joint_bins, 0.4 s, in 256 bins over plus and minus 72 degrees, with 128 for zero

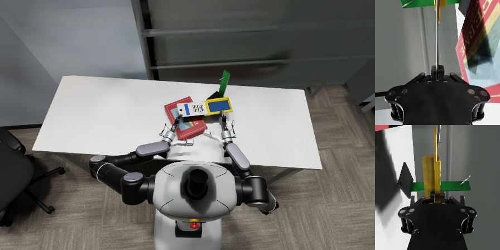R joints -2 27 -28 -101 -63 21 -7, 522 -174 126, 99 16 -1, 1 -3 100, 9. L joints -40 50 87 -113 35 45 15, 481 73 148, 92 -37 -8, -4 11 -99, 3. Camera -146 41 1258, 46 -1 -89, 3 -100 2

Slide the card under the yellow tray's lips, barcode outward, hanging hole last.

128 128 128 128 128 128 128 0 128 122 128 131 128 129 128 0
